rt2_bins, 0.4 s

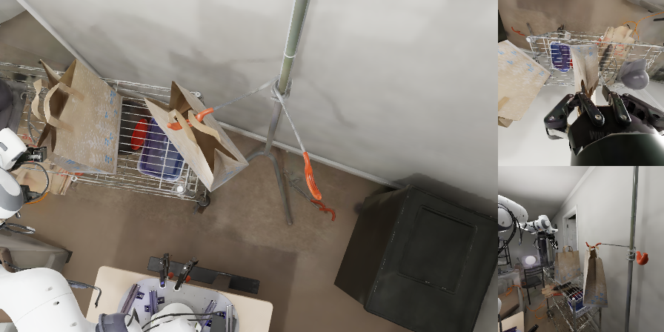R 487 439 403, 32 5 -95, -12 99 1, 45. Camera 417 -183 1469, 14 3 -99, 21 -98 0

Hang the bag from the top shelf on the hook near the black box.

0 128 128 127 128 128 128 124
